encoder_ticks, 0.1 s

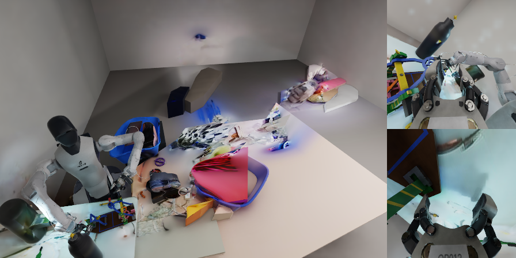R joints -160 78 113 -69 40 -23 41, 509 -151 69, 3 21 -98, 77 -63 -11, 108. L joints 13 -13 21 -118 -25 -31 24, 439 157 331, 64 -75 17, -57 -31 76, 35. Camera 1532 217 1658, -66 42 -62, 53 85 0
227,2936,3333,1265,2507,1784,2512,108,2191,1899,2281,706,1764,1690,2317,35

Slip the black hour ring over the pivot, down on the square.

240,2943,3305,1257,2521,1770,2497,110,2191,1899,2281,706,1764,1690,2317,36
